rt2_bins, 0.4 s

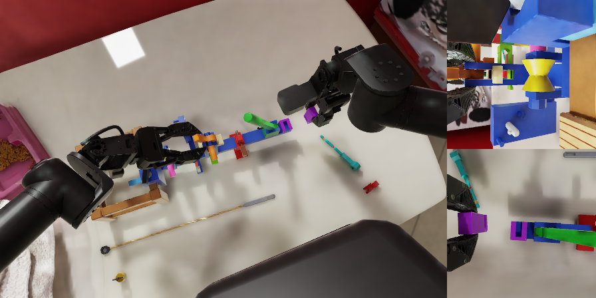R 371 -288 130, -1 -1 -100, 100 6 -1, 27. L 387 7 170, -2 -86 -51, 100 -3 0, 34. Camera 168 29 942, 23 -8 -97, -33 -94 0

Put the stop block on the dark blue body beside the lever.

0 104 153 123 126 127 118 255 128 128 128 128 128 128 255
